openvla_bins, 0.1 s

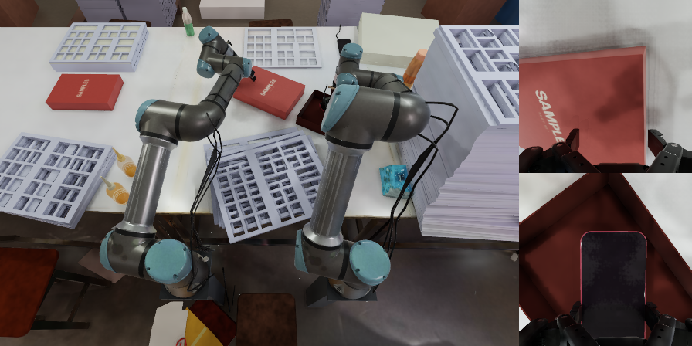R 342 -286 1253, 1 51 86, -92 35 -20, 79. L -55 -473 1355, 52 29 80, -73 -35 59, 87. Camera 984, -1 -51 -86

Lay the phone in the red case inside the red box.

128 130 132 128 128 128 114 128 128 128 128 128 128 255
